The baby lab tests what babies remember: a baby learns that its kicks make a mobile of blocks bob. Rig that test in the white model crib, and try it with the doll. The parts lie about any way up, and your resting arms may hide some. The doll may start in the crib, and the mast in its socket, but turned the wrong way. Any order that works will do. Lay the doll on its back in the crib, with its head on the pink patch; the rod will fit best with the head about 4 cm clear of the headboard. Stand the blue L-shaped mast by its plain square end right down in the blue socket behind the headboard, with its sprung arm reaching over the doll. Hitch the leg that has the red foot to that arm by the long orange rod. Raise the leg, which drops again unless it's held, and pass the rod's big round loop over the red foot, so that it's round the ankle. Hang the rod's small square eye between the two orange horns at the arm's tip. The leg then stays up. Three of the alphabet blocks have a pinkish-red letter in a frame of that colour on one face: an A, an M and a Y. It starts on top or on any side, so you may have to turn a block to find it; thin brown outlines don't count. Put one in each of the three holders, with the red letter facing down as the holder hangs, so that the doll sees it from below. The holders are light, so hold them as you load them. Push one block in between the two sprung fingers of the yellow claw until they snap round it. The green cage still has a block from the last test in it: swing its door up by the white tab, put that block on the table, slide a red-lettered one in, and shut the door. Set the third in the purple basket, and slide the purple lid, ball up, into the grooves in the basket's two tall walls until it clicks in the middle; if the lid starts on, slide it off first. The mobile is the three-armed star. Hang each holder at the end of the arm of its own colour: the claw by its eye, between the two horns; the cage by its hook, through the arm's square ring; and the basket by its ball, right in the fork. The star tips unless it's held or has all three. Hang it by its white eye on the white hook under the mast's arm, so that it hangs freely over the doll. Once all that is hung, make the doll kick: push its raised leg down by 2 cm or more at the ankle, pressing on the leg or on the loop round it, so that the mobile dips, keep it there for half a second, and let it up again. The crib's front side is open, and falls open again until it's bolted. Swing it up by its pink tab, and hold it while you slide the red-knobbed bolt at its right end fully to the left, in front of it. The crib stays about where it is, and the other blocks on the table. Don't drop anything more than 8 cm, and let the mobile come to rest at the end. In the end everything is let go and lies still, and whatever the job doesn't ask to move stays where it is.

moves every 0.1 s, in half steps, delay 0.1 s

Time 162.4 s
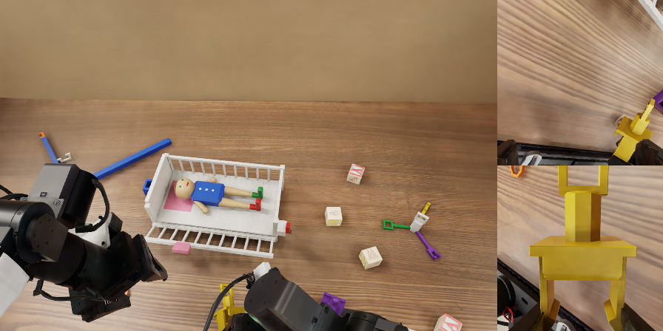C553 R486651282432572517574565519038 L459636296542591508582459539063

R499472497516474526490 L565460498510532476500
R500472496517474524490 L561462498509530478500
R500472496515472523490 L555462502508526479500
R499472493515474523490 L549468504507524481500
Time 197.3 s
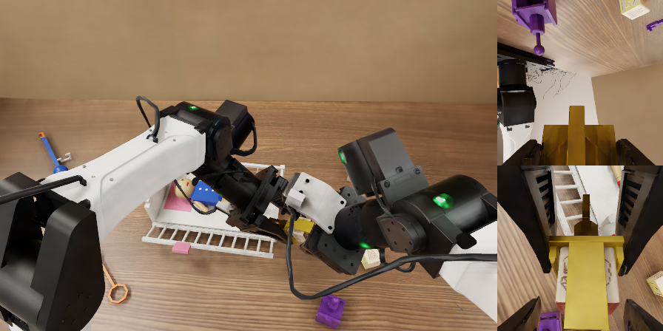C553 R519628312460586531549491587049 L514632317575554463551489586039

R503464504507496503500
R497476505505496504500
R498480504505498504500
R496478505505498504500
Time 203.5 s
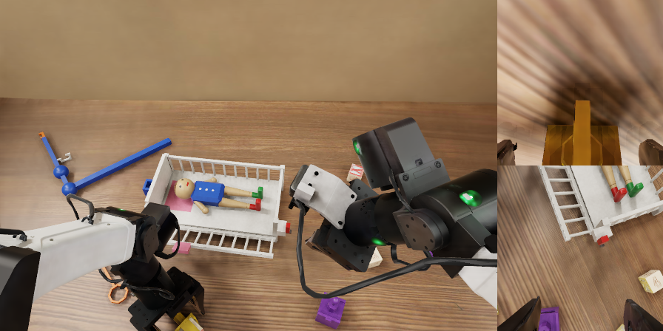C553 R519623313458584534548489587049 L465674290533589468567502574068

L497486514504496500500
L495472529508496497500
L491456538508496497500
L487440545511496496500
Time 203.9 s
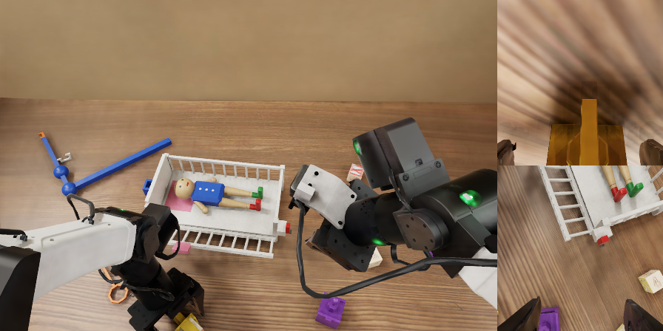C553 R519623313458584534548489587049 L464672290533588466567504574068

L482434542511498496500
L475430532508498497500
L482448527510500498500
L492466530512500497500
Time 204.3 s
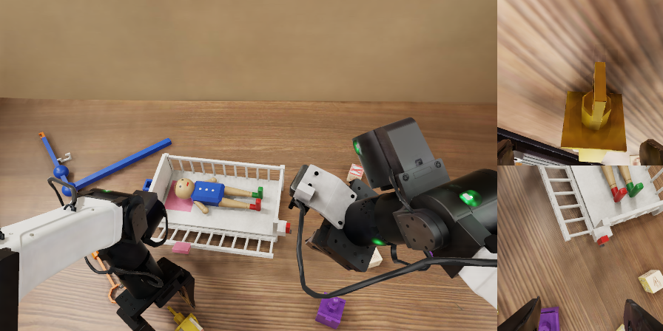C553 R519623313458584534548489587049 L461665291533587464567506574068

L499476526512500497500
L499478524510498498500
L499478524510498498500
L498478523510496498500
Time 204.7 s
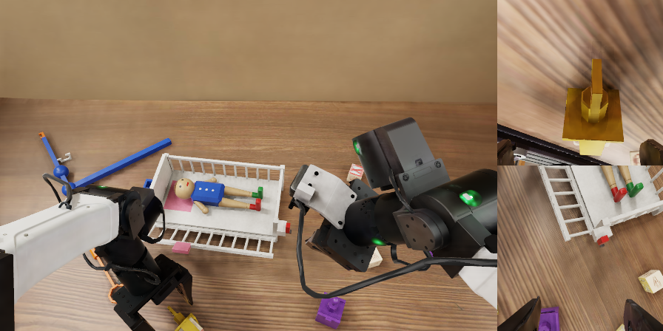C553 R519623313458584534548489587049 L461664292533588465567505574068

L499484520510496498500
L500490509505498498500
L500494504
hold
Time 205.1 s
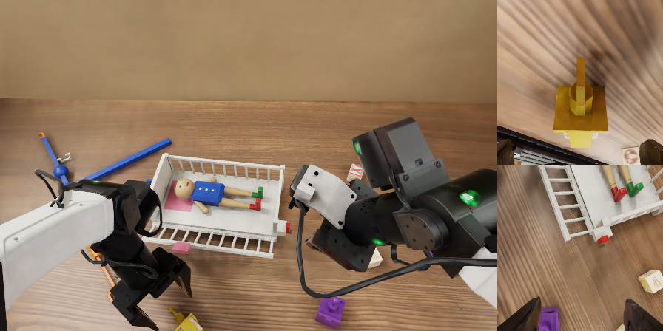C553 R519623313458584534548489587049 L461662295534589468567501575068

hold
hold
hold
R505510507498504499507
R512518512496510498507
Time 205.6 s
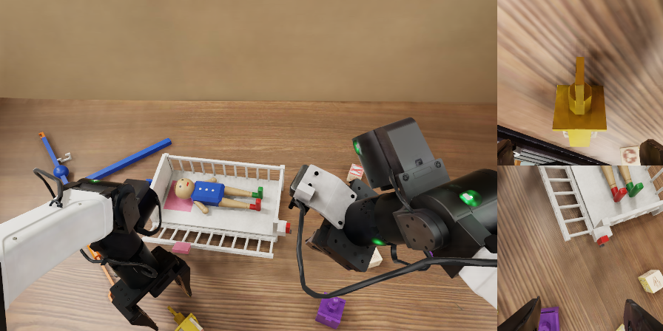C553 R519623313458584534548489587052 L461662295534589469567501575068

R520532527494522499500
R526548537491532500500
R532564544487540500500
R536576544483546498500
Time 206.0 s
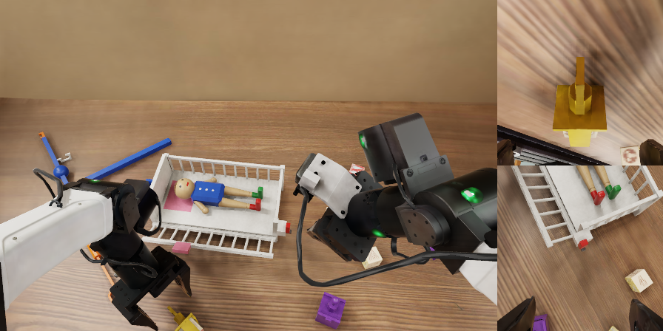C553 R522625319461583541559488580055 L461662295534589469567501575068

R539576548482550500500
R543574550484552501500
R544576550484554501500
R543576548484554501500
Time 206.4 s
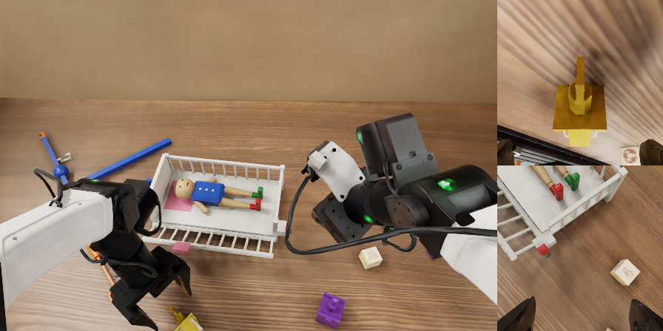C553 R527632330471583548579492561055 L461662295534589468567501575068

R543576548484556501500
R545576549486556502500
R547574550486556502500
R547572550488556501500
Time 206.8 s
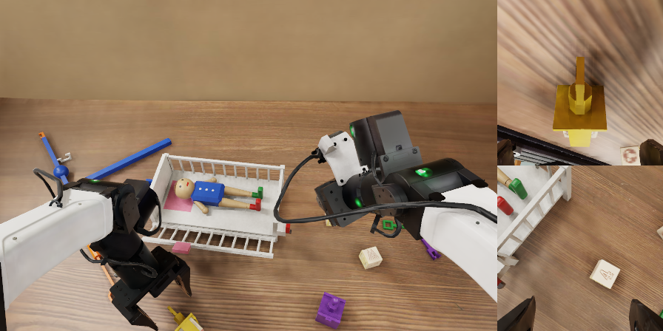C553 R533640339483584551592495539055 L461662295534589468567501575068

R546566551490556502500
R544556555492556503500
R545546559494556504500
R542540560498554504500
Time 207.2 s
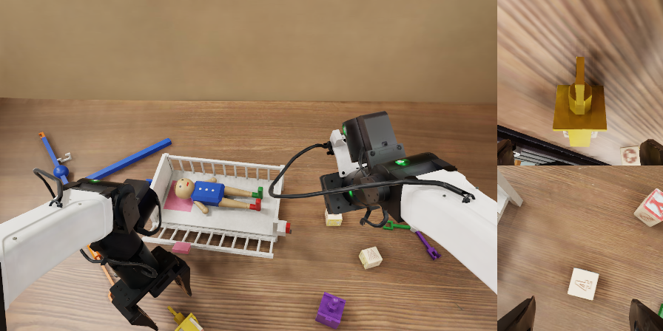C553 R538648348495586551599497514055 L461662295534589469567501575068

R540538555499550502500
R539540548499548502500
R537540547499546502500
R536538544499544502500
